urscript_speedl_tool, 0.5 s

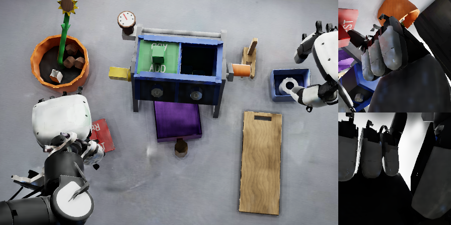R 229 770 289, -75 64 18, -9 17 -98, 41, tips 43 107 69, 46 41 75, 27 74 5, 40 74 -9, 51 73 -27. L -145 834 188, 60 77 21, -34 0 94, 18, tips 36 -95 68, 35 -49 69, 12 -75 5, 24 -76 -10, 38 -78 -26. Camera 890, 0 96 27, 100 0 0

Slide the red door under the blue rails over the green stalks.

speedl(in_tool([0.000, 0.000, 0.000, 0.00, 0.00, 0.00]), a=5) # right
rq_move(149) # right
set_thumb([0.000, 0.000, 0.000]) # right
set_index([0.000, 0.000, 0.000]) # right
set_middle([0.000, 0.000, 0.000]) # right
set_ring([0.000, 0.000, 0.000]) # right
set_little([0.000, 0.000, 0.000]) # right
speedl(in_tool([-0.076, -0.011, -0.046, 0.07, 0.05, 0.18]), a=5) # left
rq_move(255) # left
set_thumb([0.000, 0.000, 0.000]) # left
set_index([0.000, 0.000, 0.000]) # left
set_middle([0.000, 0.000, 0.000]) # left
set_ring([0.000, 0.000, 0.000]) # left
set_little([0.000, 0.000, 0.000]) # left
